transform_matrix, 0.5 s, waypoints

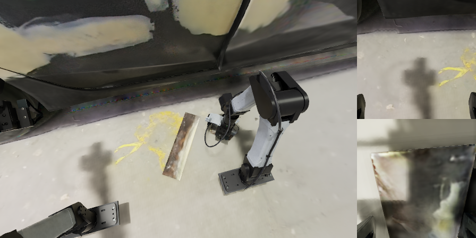R 246 -328 15, -1 -1 -100, 77 -63 0, 81. L 280 351 425, 48 -1 -88, 0 -100 1, 98. Camera -24 -20 822, 44 -11 -89, -25 -97 0
right matrix: 0.633 0.774 -0.009 0.246 0.774 -0.633 -0.009 -0.328 -0.013 -0.002 -1.000 0.015; gripper: 0.081
left matrix: 0.876 -0.001 0.482 0.280 0.004 -1.000 -0.009 0.351 0.482 0.009 -0.876 0.425; gripper: 0.098

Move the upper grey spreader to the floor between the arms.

right matrix: 0.635 0.773 0.003 0.249 0.773 -0.635 -0.007 -0.328 -0.003 0.007 -1.000 0.013; gripper: 0.064
